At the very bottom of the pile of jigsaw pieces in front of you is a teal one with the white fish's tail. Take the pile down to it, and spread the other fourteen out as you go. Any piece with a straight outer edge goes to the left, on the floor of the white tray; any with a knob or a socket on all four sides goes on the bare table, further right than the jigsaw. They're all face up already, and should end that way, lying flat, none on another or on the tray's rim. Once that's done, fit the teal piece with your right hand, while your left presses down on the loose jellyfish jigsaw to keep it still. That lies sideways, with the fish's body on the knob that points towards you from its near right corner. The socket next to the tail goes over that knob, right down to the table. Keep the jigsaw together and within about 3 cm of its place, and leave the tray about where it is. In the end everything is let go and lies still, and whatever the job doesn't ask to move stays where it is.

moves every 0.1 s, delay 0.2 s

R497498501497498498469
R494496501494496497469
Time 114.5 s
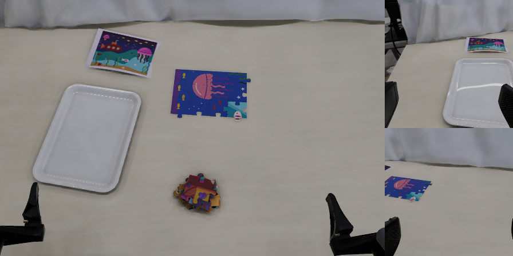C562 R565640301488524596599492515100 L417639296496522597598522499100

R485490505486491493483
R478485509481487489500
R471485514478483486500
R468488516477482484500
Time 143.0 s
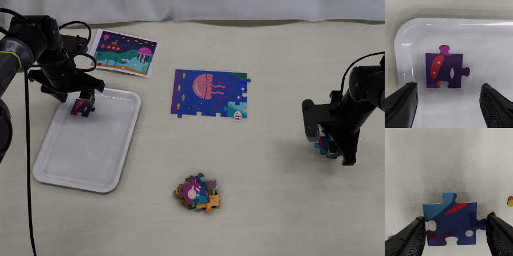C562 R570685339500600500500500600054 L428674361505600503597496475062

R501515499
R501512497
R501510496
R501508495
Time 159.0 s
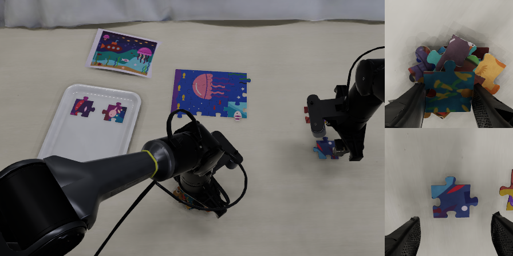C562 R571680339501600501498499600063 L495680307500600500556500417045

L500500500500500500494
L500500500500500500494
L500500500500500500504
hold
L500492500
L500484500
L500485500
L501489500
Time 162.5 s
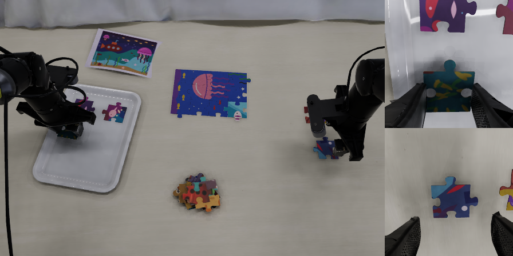C562 R571680339501600501498499600063 L425678344507600503597494477044

L501516500
L501513497
L501511497
L501510496
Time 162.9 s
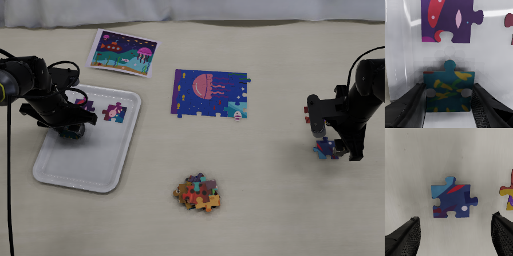C562 R571680339501600501498499600063 L425681345507600505597494476044

L501510496
L501510496
L501509496
L500508497
L500505498
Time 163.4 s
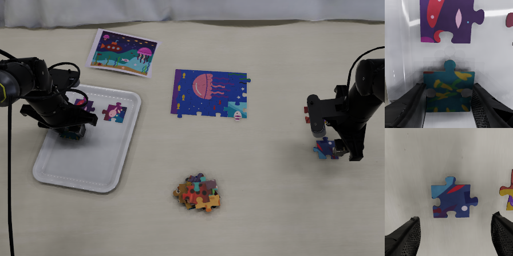C562 R571680339501600501498499600063 L425682345508600504597494477044

L500502500
hold
hold
R489500496500499501500 L500500500500500500514
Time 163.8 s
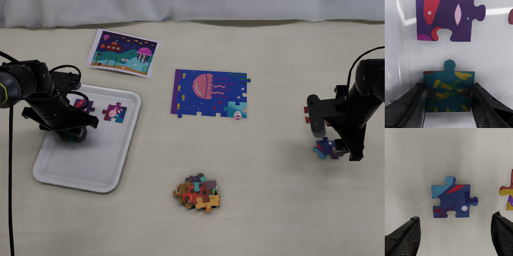C562 R571680339501600501498499600063 L426683345508600503597493477044

R478500493501498501500 L500500500500500500509
R452501482502496502494 L499494499
R431503473502495502494 L497487499
R418503468502495503491 L497478498
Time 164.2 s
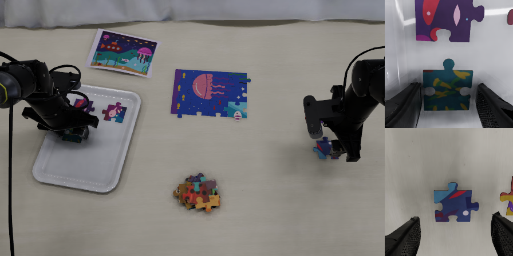C562 R567679338500600501496499600062 L426683345508600504597493477054

R415503466502495503494 L498469499
R416502466502495503500 L499469501
R416502466502495503500 L499473502
R418502465502495503500 L499482502
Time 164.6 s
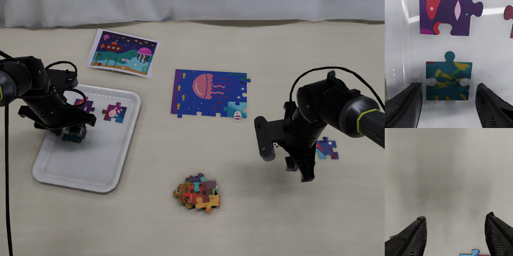C562 R540679328498600503488497599052 L425679344509600503597492477053

R419502465501495503500 L498487502
R426503470501496503500 L498489503
R432504474501497502500 L498489503
R451506481501498501500 L499489503
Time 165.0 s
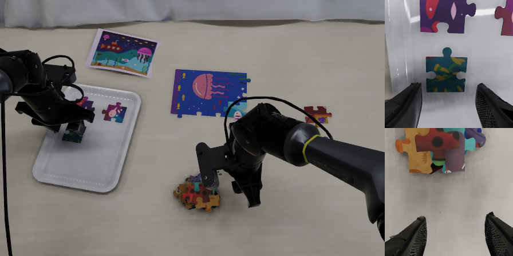C562 R513679316495600505480494598052 L425676344509600502597492477053

R467507488501499501500 L499489503
R484511494 L499492502
R495513499 L499495501
R499513500 L500498500
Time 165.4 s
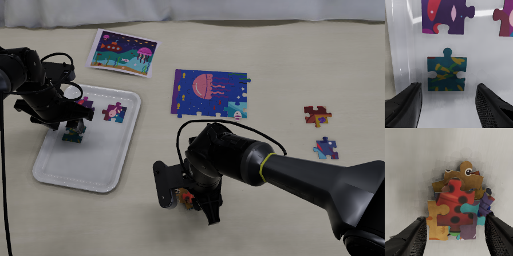C562 R496679310492600506477492597052 L425675344509600503597492476053

R500511502
R501509501
R502507500
R502507500
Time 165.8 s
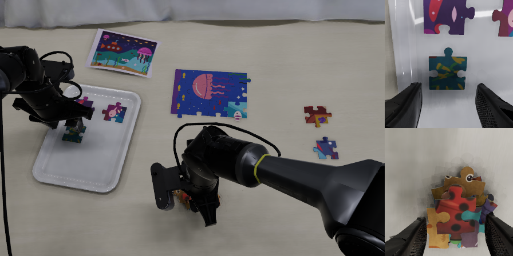C562 R495681310492599506477492597052 L425674344509600504597493476053

R502507500
R502507500
R502506500
R501503500
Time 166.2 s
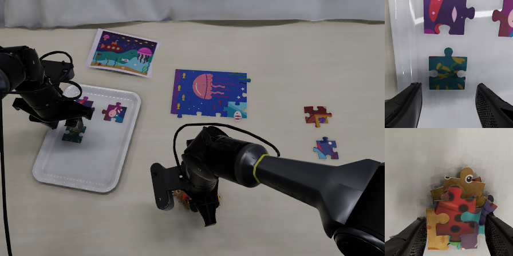C562 R495682310492600507477492597052 L425674344509600504597493477053

hold
hold
hold
R500502500498500500500
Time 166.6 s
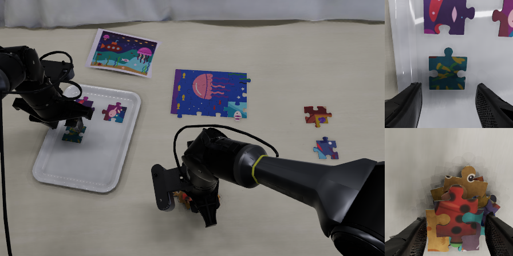C562 R495683310493600506477492597052 L425674344509600504597493477053

R500504500497499500500
R500506500496499500500
R499506501496499501500
R498504502497500501500
R498502502
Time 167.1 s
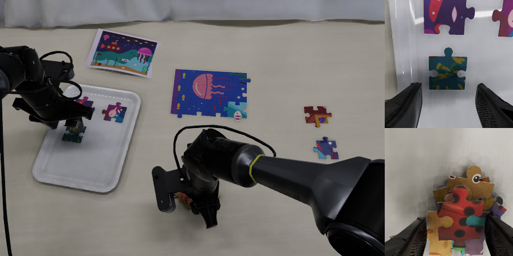C562 R496685309494600504476495597052 L425674344509600504597493477053

R497500502
R498499501
R498499502
R498499501
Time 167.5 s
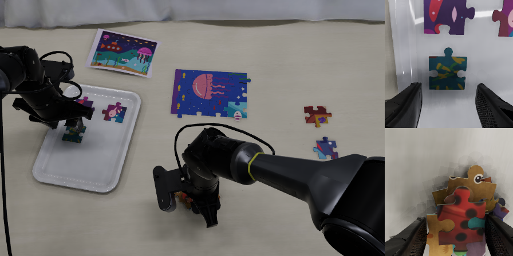C562 R496686310494600502476496597052 L425674344509600504597493477053

R497499501
R498499501
hold
hold
hold
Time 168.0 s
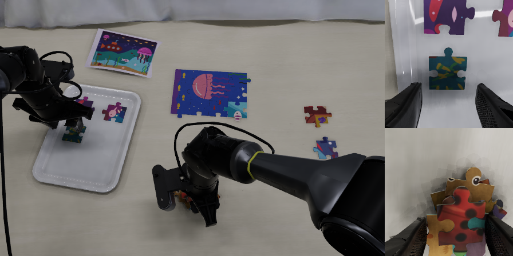C562 R495686310493600502476496597052 L425674344509600504597493477053

hold
R500500500500500500481
R500499500500500500481
R500500500500500500491
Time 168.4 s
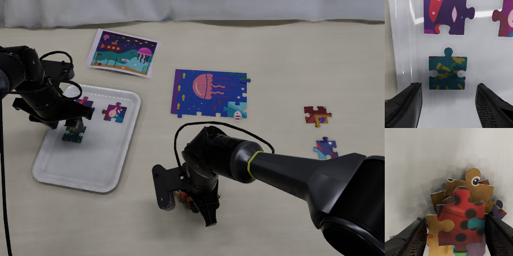C562 R495686310493600502476496597047 L425674344509600504597493477053

R500500500500500500495
R500500500500500500495
R500500500500500500495
R500500500500500500505
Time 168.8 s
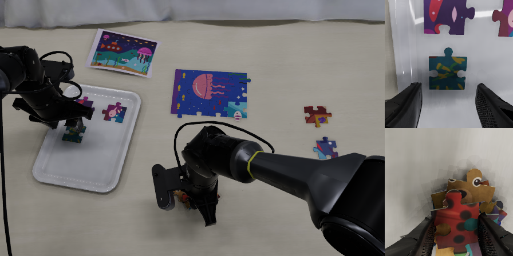C562 R495686310493600502476496597039 L425674344509600504597493477053

hold
R501492500
R501484500
R501485500
R500488500
R500492501
R500494501
R499494501
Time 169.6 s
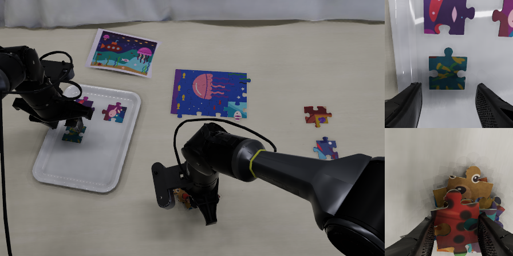C562 R495684310493600502476497597039 L425674344509600504597493477053

R499494501
R500495501
R500497500
R500498500
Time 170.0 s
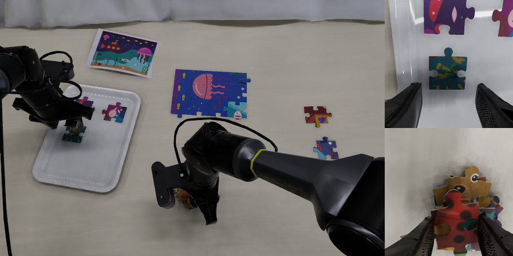C562 R495683310493600502476496597039 L425674344509600504597493477053

hold
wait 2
R510499502
R520498503501502500500
R546499506502505499500
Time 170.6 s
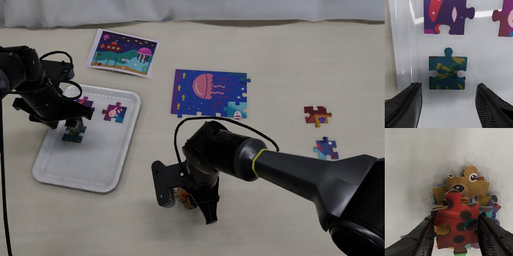C562 R495682310492600502476496597039 L425674344509600504597493477053

R567502507502508498500
R579503509503509498500
R583504510504509498500
R582504510504509498500
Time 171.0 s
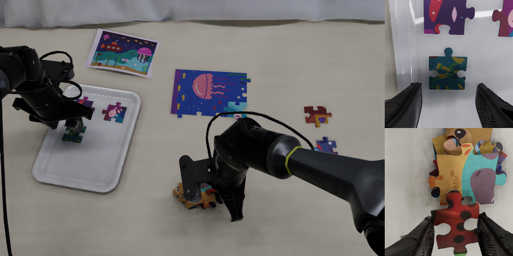C562 R515681312494600503485496599039 L425674344509600504597493477053

R581504510504508498500
R582504509504508498500
R582504509504508497500
R575507507503507497500
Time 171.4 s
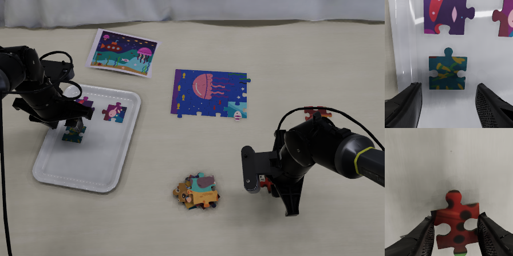C562 R540681315496600507496493600039 L425674344509600504597493477053

R567509506502506497500
R548514504502503498500
R532519503501501498500
R516522500
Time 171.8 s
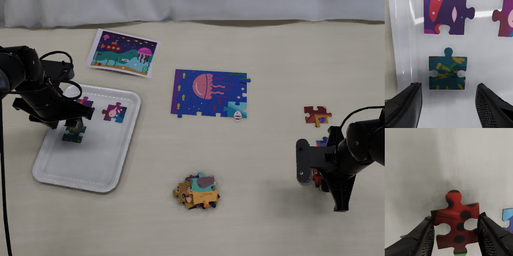C562 R564682318499599510507490599039 L425674344509600504597493477053

R507523498499500499500
R503519497
R502515497
R501510497
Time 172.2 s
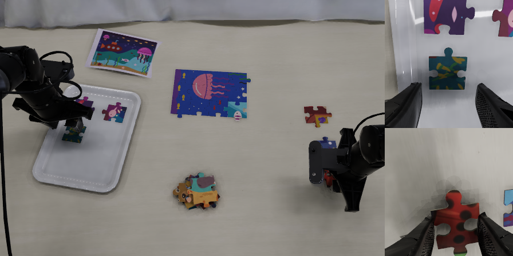C562 R570687320500599512508488599039 L425674344509600504597493477053

R501508496
R501507496
R501507496
R501507496
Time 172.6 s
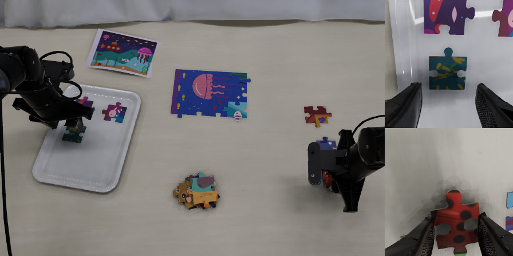C562 R570688320500599512508488599039 L425674344509600504597493477053

R501505496
R500503497
hold
hold
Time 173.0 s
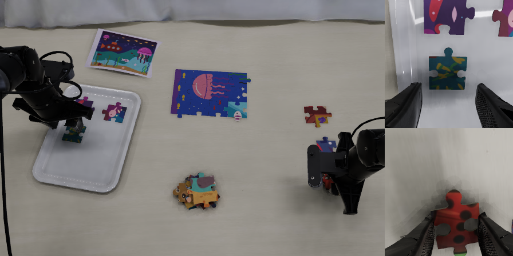C562 R570690319500599511507489599039 L425674344509600504597493477053

hold
hold
R500500500500500500514
R500500500500500500509
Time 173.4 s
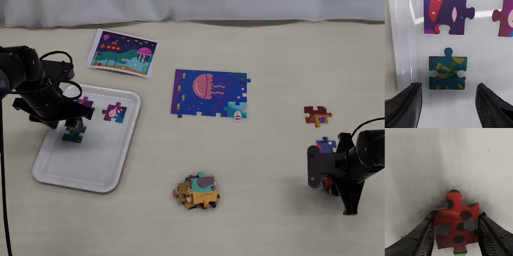C562 R570690319500599511507489599039 L425674344509600504597493477053

R500493499
R500486499
R490479498499505500500
R479473498498510500500
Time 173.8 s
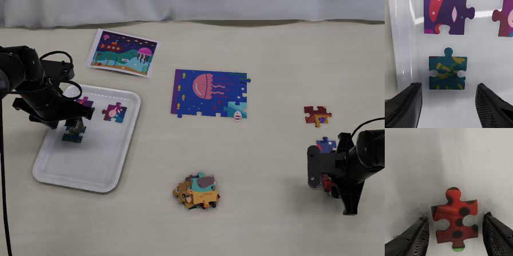C562 R570690319501599511507489599048 L425674344509600504597493477053

R455476498498523501512
R436481497497534502512
R423487496497542503519
R419490495496545504514
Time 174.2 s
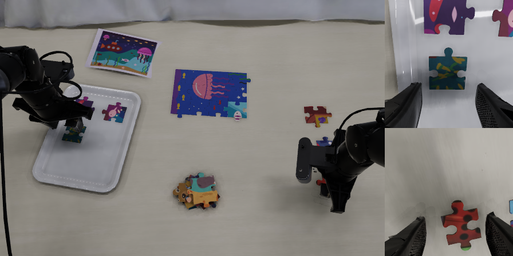C562 R562684317502600508522492597056 L425674344509600504597493477053

R419494494496545504507
R419495493495546505500
R418495492496546505500
R417495492496546505500
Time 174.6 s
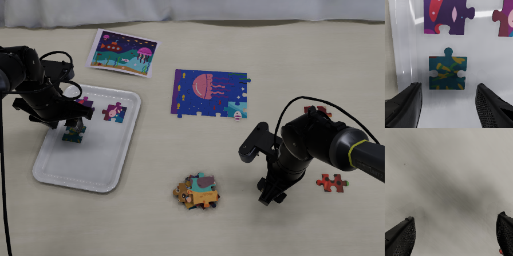C562 R537682316502600504564496577072 L425674344509600504597493477053

R425496492496541505500
R432496493497537505500
R451497494498527504500
R467498496498519503500
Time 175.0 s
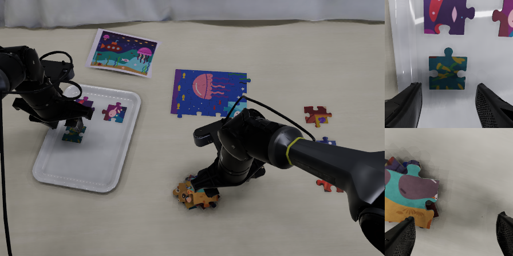C562 R512682314498600501593501538072 L425674344509600504597493477053

R482502497499510502500
R490505499499504501500
R494504500
R495502500
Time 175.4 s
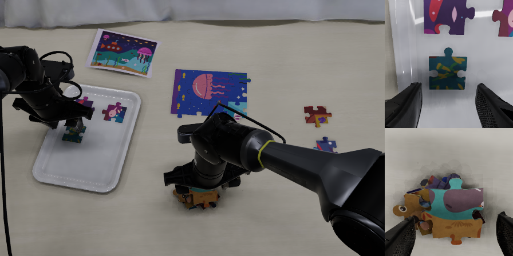C562 R503683312497600500598503518072 L425674344509600504597493477053

R494499501
R494497501
R494497501
R494496501
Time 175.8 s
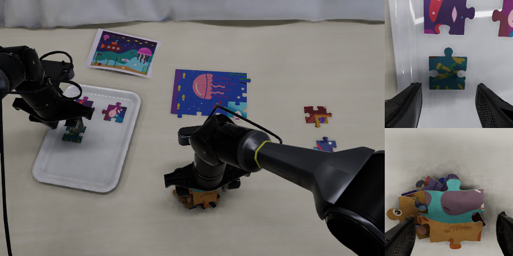C562 R503685311498600499598502517072 L425674344509600504597493477053

R494496501
R495497501
R496498500
R498498500
hold
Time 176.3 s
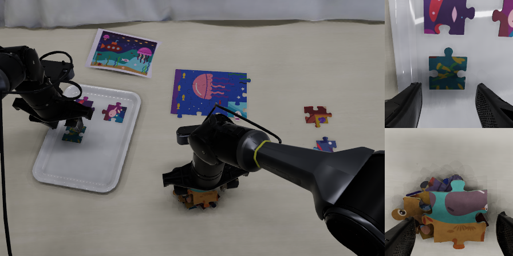C562 R502685312497600500598503517072 L425674344509600504597493477053

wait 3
R500502500501499500500
R500503500503499499500
R500505501503499498500
R502508500503499497500
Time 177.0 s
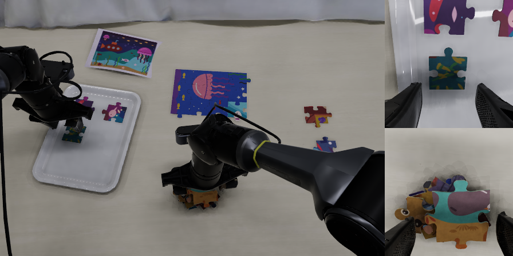C562 R501684312496600500598504517072 L425674344509600504597493477053

R504509500502499497500
R505509500
R505507499
R505506498
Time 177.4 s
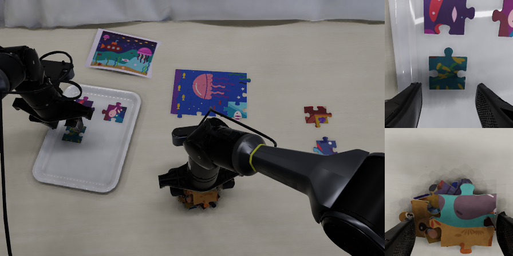C562 R500685312496600503598503519072 L425674344509600504597493477053

R505505498
R505505498
R505505498
R504504499
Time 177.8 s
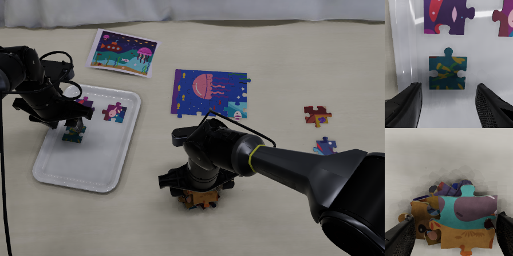C562 R500686312497600504598503519072 L425674344509600504597493477053

R503502500
hold
hold
hold
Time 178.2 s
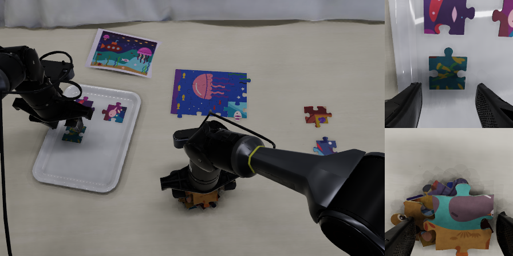C562 R501687312498600503598501519072 L425674344509600504597493477053

hold
R500500500500501500482
R500500500500501500482
R500500500500500500491
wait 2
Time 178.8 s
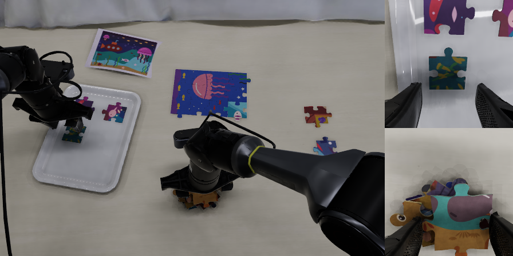C562 R501687312498600503598501519060 L425674344509600504597493477053

hold
R500500500500500500506
hold
R500492500
R501484500
R501485500
R500487501
R498490501
R498492502
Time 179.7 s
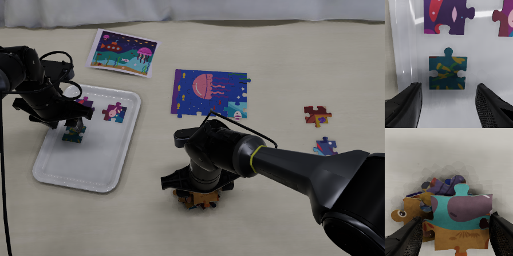C562 R502685312499600503598501518060 L425674344509600504597493477053

R498492502
R498492502
R498493502
R499496501
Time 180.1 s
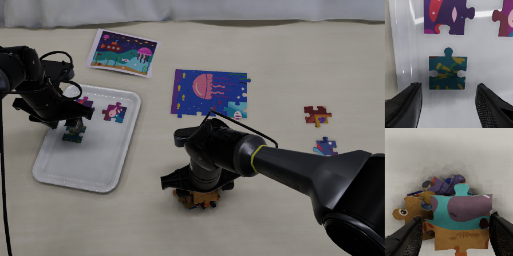C562 R501684312498600503598501518060 L425674344509600504597493477053

hold
hold
hold
hold
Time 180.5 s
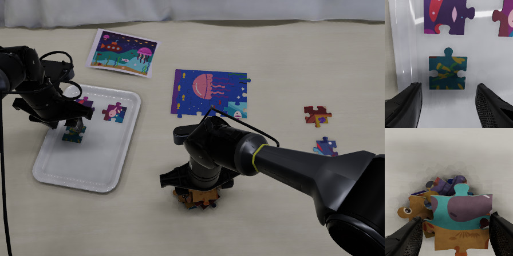C562 R501683312498600504598501519060 L425674344509600504597493477053

R510499499
R521498498500501500500
R546500491500502500500
R567503487500504499500
R578504484500505499500
R579504484500504499500
